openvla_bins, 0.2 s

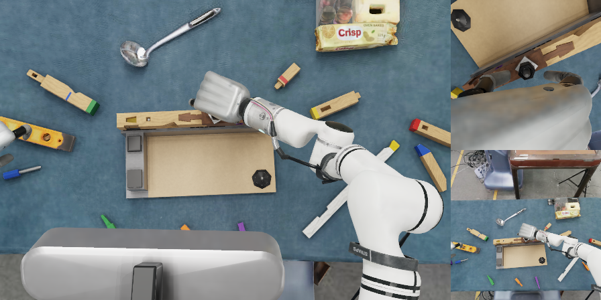R -16 -84 1026, -2 17 99, -92 -39 5, 51, tips 2 93 126, -9 136 149, -17 78 93, -35 75 87, -51 83 81. L -410 -6 935, 28 16 95, 64 -76 -6, 40, tips -1 87 124, 19 122 151, 18 80 75, 34 84 73, 51 87 68. Camera 1136, 0 -15 -99

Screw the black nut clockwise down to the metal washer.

128 128 130 129 127 116 89 128 129 127 128 123 127 128 128 128 128 128 128 128 128 128 128 128 128 128 128 128 106 128 128 128 128 128 128 128 128 128 128 128 128 128 128 128
